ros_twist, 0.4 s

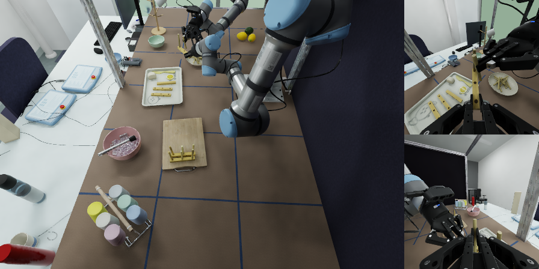R 517 -70 314, 42 87 -27, 90 -44 -1, 8. L 494 -23 246, 48 -61 -63, -79 -62 0, 18. Camera 357 1109 1015, 3 -57 -82, -100 -4 -1

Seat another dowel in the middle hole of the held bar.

right_twist: {linear: {x: 0.011, y: 0.012, z: -0.011}, angular: {x: 0.00, y: 0.00, z: -0.01}}
right_gripper: {position: 0.000}
left_twist: {linear: {x: 0.000, y: 0.000, z: 0.000}, angular: {x: 0.00, y: 0.00, z: 0.00}}
left_gripper: {position: 0.000}
